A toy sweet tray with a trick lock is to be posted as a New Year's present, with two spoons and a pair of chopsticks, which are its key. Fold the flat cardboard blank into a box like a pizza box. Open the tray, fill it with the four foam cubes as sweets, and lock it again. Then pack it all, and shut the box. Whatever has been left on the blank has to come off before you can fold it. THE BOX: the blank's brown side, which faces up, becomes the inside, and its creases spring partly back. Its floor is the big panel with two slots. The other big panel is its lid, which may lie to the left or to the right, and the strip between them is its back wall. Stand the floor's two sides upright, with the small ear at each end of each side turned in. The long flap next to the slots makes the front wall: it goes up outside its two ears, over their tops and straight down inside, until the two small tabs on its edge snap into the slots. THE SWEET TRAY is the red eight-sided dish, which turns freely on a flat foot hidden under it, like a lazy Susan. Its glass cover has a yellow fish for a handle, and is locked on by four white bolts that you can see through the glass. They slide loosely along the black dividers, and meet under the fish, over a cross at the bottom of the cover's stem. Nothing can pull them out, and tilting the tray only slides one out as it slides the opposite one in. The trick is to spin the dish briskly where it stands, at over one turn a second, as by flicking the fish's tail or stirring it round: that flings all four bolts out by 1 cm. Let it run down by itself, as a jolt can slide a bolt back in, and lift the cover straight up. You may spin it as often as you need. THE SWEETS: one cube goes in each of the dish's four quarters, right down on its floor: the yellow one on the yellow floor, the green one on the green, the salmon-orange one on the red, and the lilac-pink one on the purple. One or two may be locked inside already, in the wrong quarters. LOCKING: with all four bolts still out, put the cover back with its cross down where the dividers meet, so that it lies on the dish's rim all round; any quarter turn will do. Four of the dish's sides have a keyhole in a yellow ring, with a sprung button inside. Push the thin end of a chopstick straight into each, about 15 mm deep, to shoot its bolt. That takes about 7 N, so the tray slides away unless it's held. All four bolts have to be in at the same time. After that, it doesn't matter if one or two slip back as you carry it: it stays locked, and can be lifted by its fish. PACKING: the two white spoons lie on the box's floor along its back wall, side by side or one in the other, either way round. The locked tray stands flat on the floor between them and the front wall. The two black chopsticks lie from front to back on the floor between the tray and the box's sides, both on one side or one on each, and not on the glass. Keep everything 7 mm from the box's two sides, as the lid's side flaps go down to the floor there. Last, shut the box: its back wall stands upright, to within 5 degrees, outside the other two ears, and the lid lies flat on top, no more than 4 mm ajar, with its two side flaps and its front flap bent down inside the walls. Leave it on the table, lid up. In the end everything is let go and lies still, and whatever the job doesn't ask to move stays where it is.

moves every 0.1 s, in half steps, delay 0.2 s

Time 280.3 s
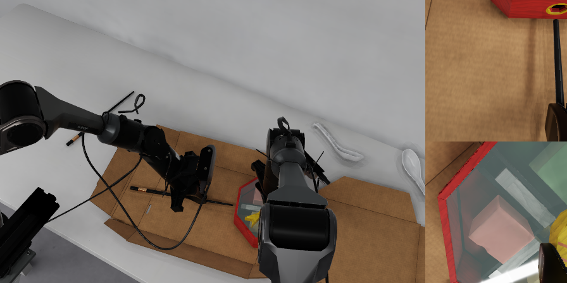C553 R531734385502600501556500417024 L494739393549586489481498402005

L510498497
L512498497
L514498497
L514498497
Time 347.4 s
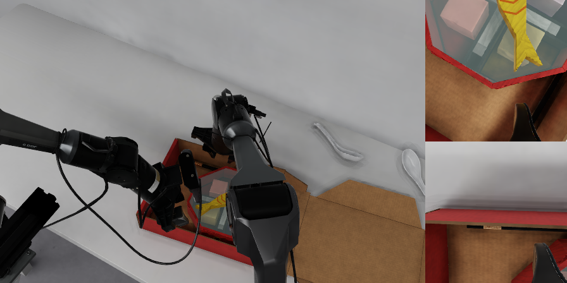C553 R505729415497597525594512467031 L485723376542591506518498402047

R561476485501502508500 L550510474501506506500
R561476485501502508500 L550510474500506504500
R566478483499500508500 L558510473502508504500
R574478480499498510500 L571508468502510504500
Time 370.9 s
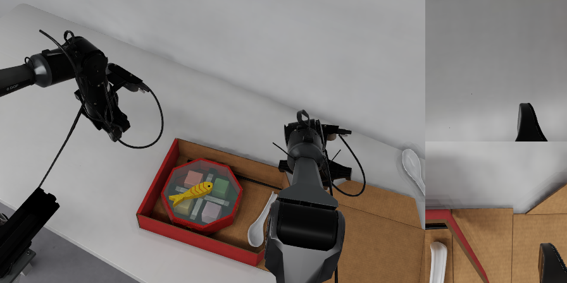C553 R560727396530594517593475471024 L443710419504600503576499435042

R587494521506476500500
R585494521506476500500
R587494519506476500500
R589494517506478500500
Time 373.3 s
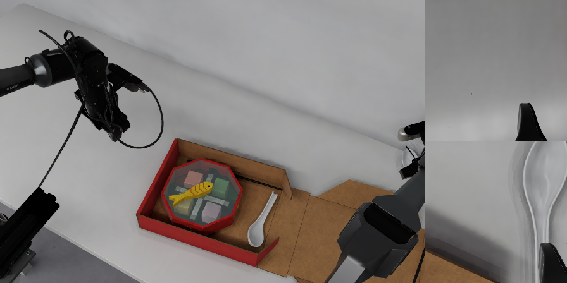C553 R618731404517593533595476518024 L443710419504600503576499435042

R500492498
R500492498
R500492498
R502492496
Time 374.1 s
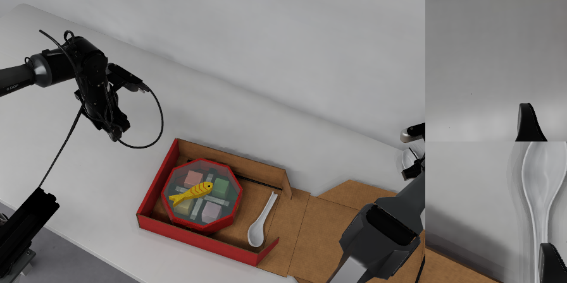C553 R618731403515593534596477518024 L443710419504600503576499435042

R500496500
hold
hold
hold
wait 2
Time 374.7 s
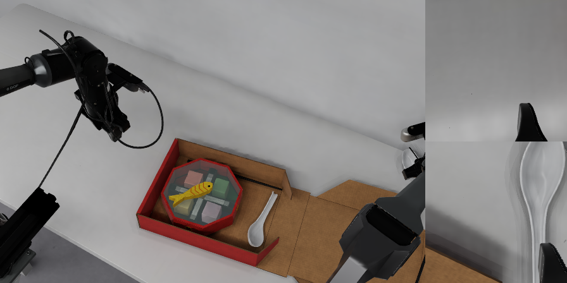C553 R618730403516593534596477518024 L443710419504600503576499435042

hold
R502526504498500502506
R503544508498500502506
R505554510
R505554510
R507538511
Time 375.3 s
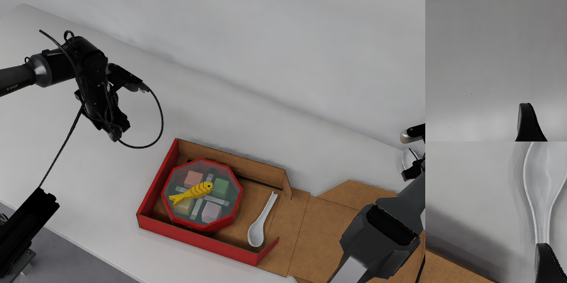C553 R618734403514593533596479519029 L443710419504600503576499435042

R505532510
R503530510
R503530510
R503532508
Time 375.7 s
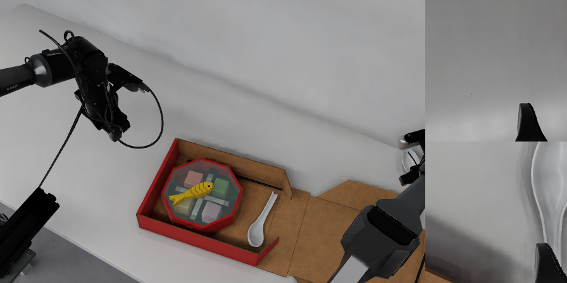C553 R619738404515593533596478518029 L443710419504600503576499435042

R503532508
R503530508
R501530508
R501522508
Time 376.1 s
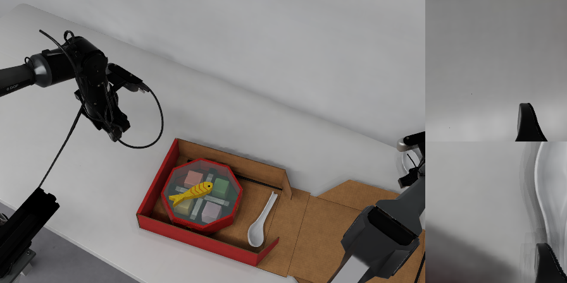C553 R619742404515593533596478518029 L443710419504600503576499435042

R501516506
R501512506
R502512504
R502512504
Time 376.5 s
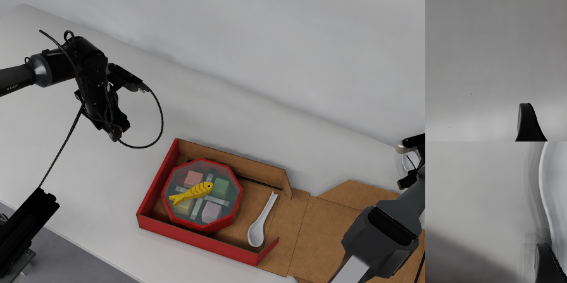C553 R619743405515593533596478518029 L443710419504600503576499435042

R502510504
R502508504
R500506502
R500502502
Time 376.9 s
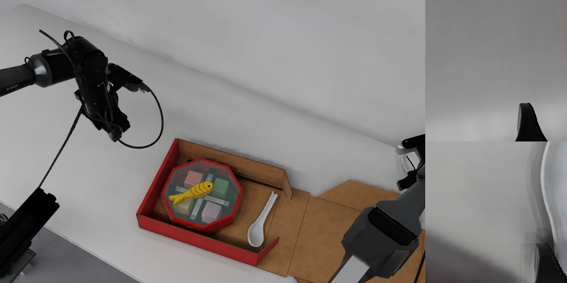C553 R619744405515593533596478518029 L443710419504600503576499435042

hold
hold
hold
hold
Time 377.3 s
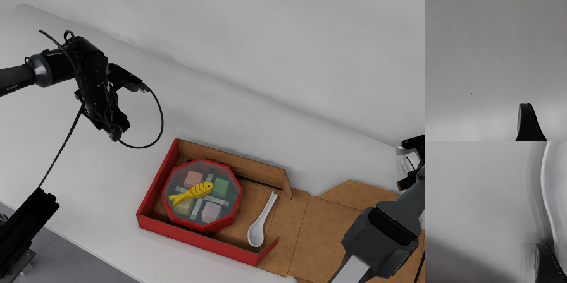C553 R620745405515593533596478518029 L443710419504600503576499435042

R500500502500500502478
R500498502500500500478
R500498500500500500490
R498498500498500502493
R498500500498500502493
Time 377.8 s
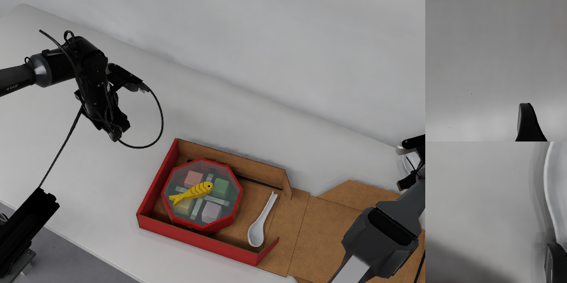C553 R620745405515593533596478518015 L443710419504600503576499435042

R498500498500500502493
R498466498
R498430498500500498490
R500434498
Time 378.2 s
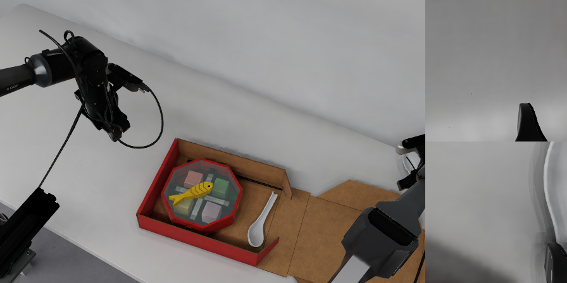C553 R620744405515593533596478518015 L443710419504600503576499435042

R500454500
R502478500
R502490500
R502492500
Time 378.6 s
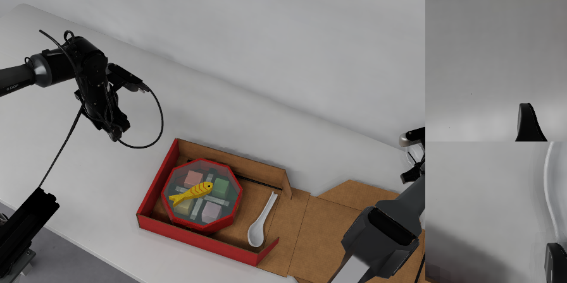C553 R619737405515593534596478519015 L443710419504600503576499435042

R502492500
R500492500
R502494500
R502496498
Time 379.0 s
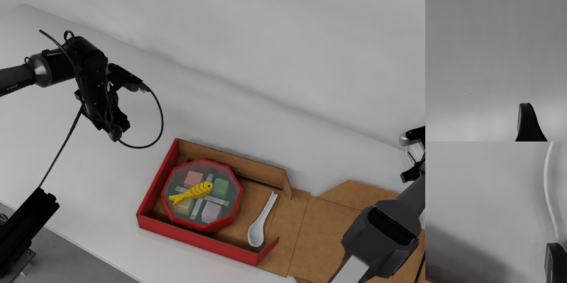C553 R619737406515593534596478518015 L443710419504600503576499435042

R502496500
hold
hold
hold
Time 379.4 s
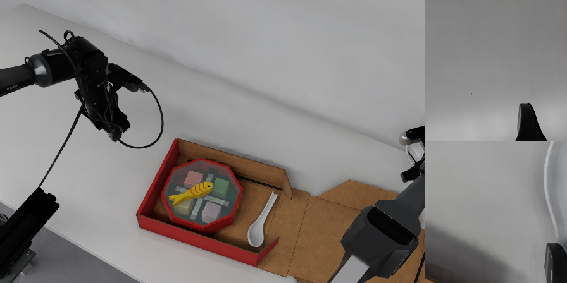C553 R619736405515593533596478518015 L443710419504600503576499435042

hold
R482466499504504500490
R464432497508506499490
R440438497508510503490
R426462502508512505490
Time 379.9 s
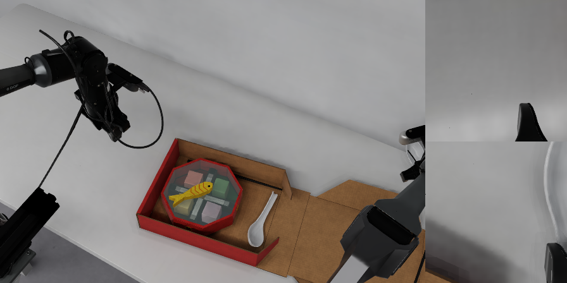C553 R617732404515593533596479517015 L443710419504600503576499435042

R418490501505514510490
R414506499503514512490
R414506497503514512490
R416504497503514512490
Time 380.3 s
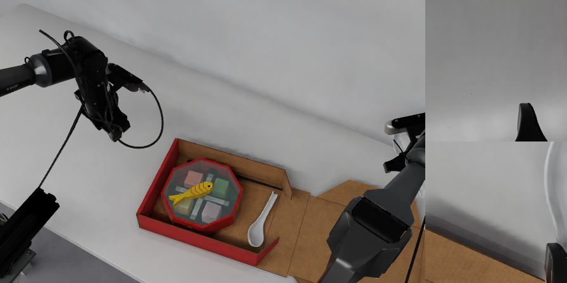C553 R605726404514593534598482511015 L443710419504600503576499435042

R446502502503510508490
R444502501503510510490
R434502499503512512490
R418504497503514514490
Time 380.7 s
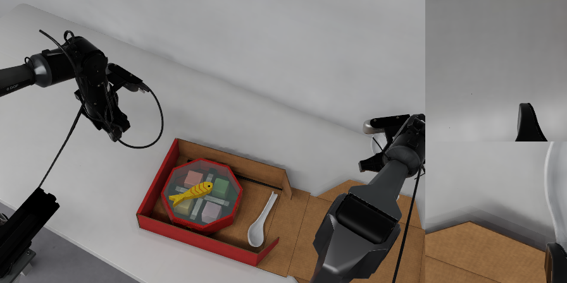C553 R592726402510594532599488505015 L443710419504600503576499435042

R440504503505510510490
R440504501505512510490
R434504497505514510490
R418504493503516514490
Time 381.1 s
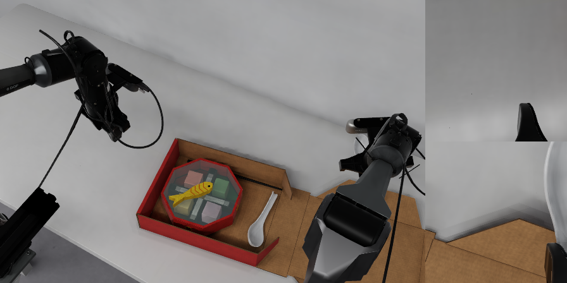C553 R580726401506595532600494499015 L443710419504600503576499435042

R440502499503510510490
R440502497503510510490
R434504493505512510490
R419504489505516514490
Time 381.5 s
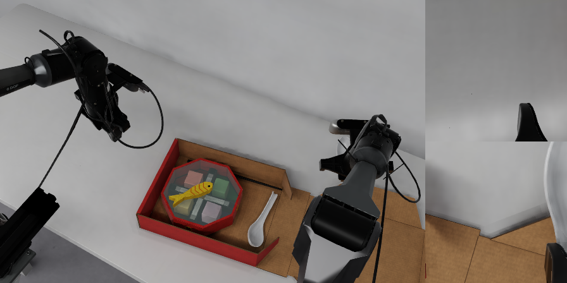C553 R569726400503595531600499494015 L443710419504600503576499435042

R440504495503512510490
R440504493503512510490
R433504488503514510490
R419506485503516512490
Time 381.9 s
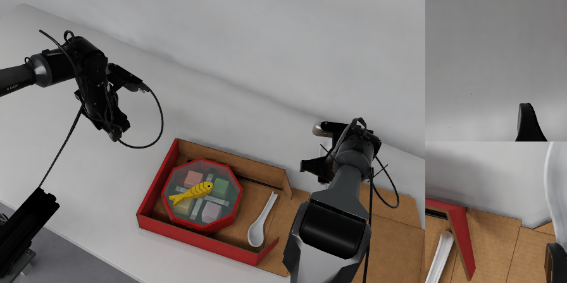C553 R559726398500595531599504488015 L443710419504600503576499435042

R413504483505516514490
R413504483505516514490
R415504481505516514490
R413504481503516514490
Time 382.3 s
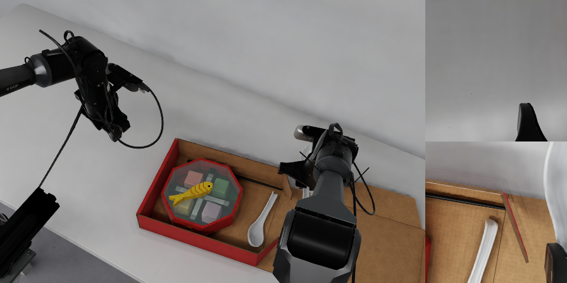C553 R544726394496595532597511480015 L443710419504600503576499435042

R415506479503516514490
R415506479503518514490
R417516479505518514490
R417526481505518514490
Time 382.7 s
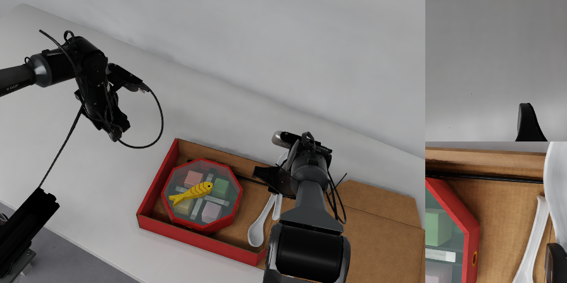C553 R532726390492594532595517474015 L443710419504600503576499435042

R425532482503516512490
R453544490503512508490
R478550498503508506490
R494552503
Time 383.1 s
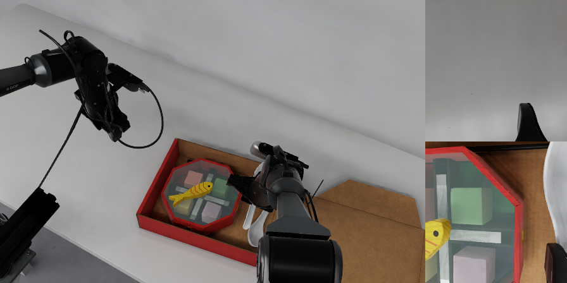C553 R518730386489593534591523466015 L443710419504600503576499435042

R498552502
R500540502
R500534500
R502532500
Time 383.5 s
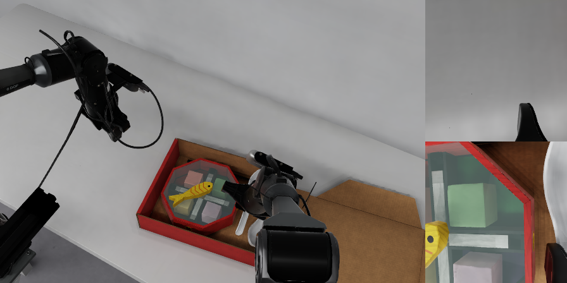C553 R517736387488593536590525465015 L443710419504600503576499435042

R502532498
R502532498
R502532498
R502532498
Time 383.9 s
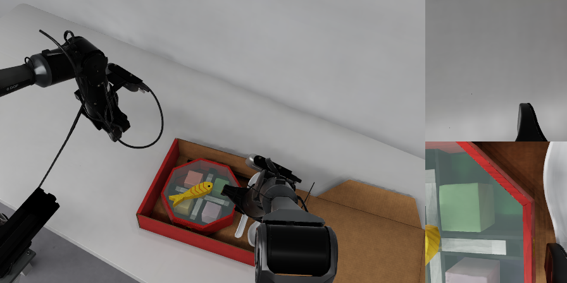C553 R517739387488592536590526465015 L443710419504600503576499435042

R502528496
R502522496
R504516496
R504514496
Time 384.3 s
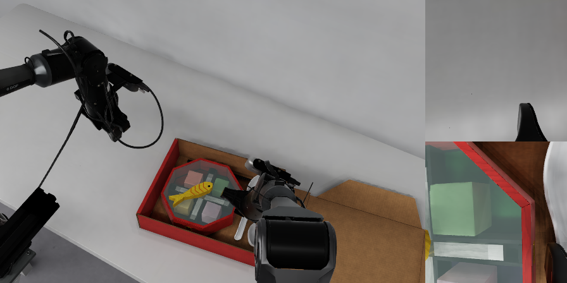C553 R516742387487592536590526465015 L443710419504600503576499435042

R504514496
R504514496
R502510498
R502506498
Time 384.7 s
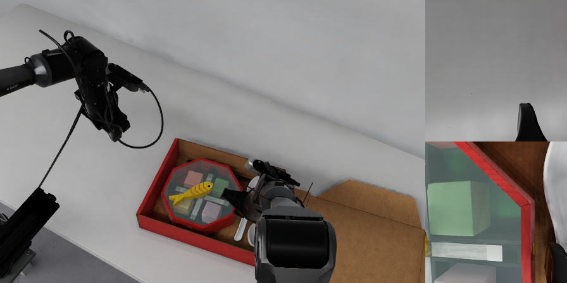C553 R516743387487592536590526465015 L443710419504600503576499435042

hold
hold
hold
hold
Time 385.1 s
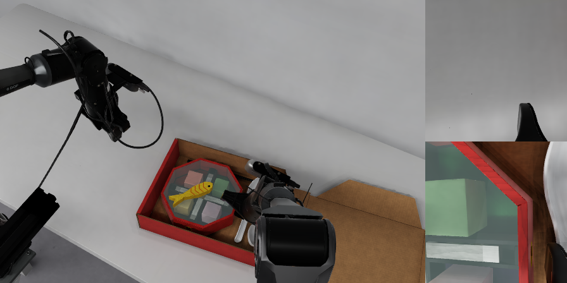C553 R517743387488593536590526465015 L443710419504600503576499435042

R500500500498500500514 L524490506495490490505
R500500500498500500506 L549478510492480479505
L567472512486474471500
L573476510482470470500
R504476498 L573478510480470470500
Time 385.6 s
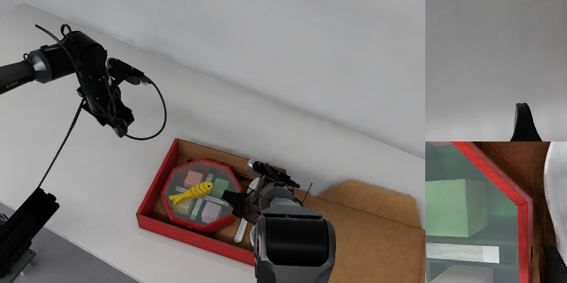C553 R517743387488593536590526465021 L449706421514599502580489441046

R508450497 L575478512478470472500
R508424497 L567480512480472476500
R508408499 L559484509480476478500
R506404497 L554486506481478482500
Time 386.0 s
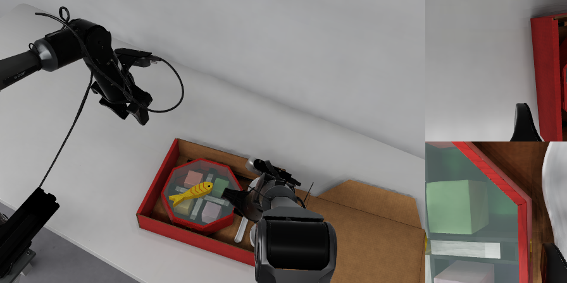C553 R517738386487593535590525465021 L460701423531595496585471456046

R526426478504510502500 L555486509481478482500
R546448456507520507500 L557484511479476482500
R550470452507522509500 L551486508481480484500
R551484444507524511500 L551486508479480484500
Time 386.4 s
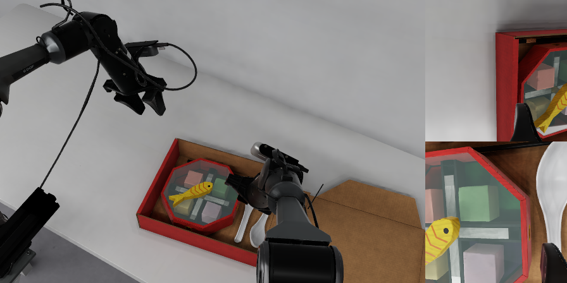C553 R520726385488592537589526463021 L468698424541591493586459468046

R553492442509526511500 L553486508479480484500
R551494446511524511500 L549488510479480484500
R552494450513526509500 L551486510479480484500
R556492450515528509500 L555484511477478484500
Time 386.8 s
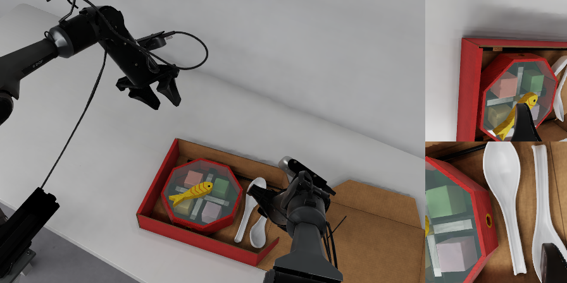C553 R529724376489591541581532451021 L476694426550586490584449482046

R554492452513526509500 L553484512479480486500
R556492450513526509500 L555484513477480486500
R555494446513528511500 L557482511475480484500
R544496449511524511500 L554486506477482486500
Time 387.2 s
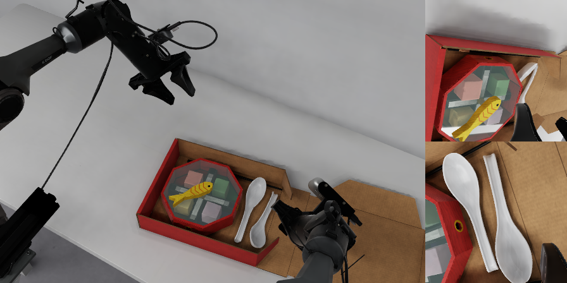C553 R541724366492587549568541439021 L485690428560579487580440499046

R540496447513524513500 L556484507475482486500
R543494443513524513500 L559482511475480486500
R538494449513522511500 L555484509477484488500
R538492449513522511500 L538492503485490493500
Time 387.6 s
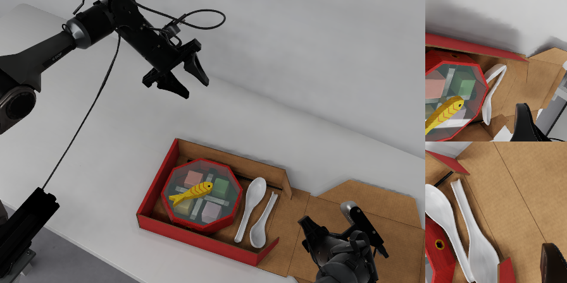C553 R550724358496584554556547432021 L492687430566573485575435513046

R541492445513524511500 L522500498490496497500
R534492455513522509500 L512506497
R536494453513522511500 L508508495
R540494447515526511500 L508510495
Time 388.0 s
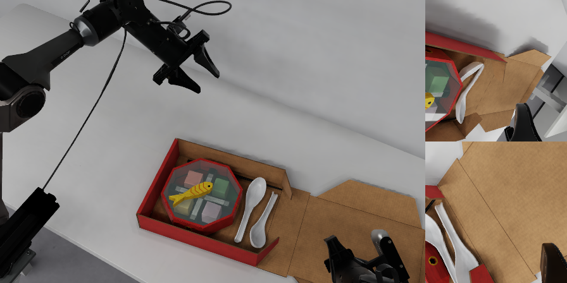C553 R560723347501580560540554426021 L497684432571569485571433522046

R532494454513522511500 L508508495
R532494456513522511500 L506508495
R532496456513522511500 L504504496
R534494459513522511500
